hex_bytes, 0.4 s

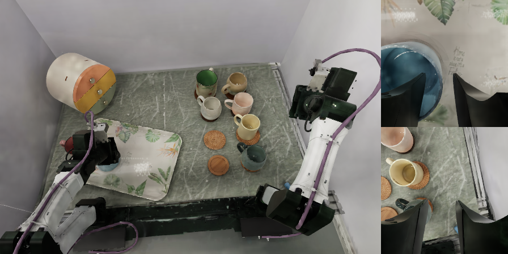R 355 626 421, 11 72 69, 99 1 -17, 39. L -333 831 357, 10 74 67, 99 -13 -1, 38. Camera 909, -2 87 50, 100 2 0

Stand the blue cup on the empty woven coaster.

80080080080080080094B80C7FA7F47F18047F2FFF
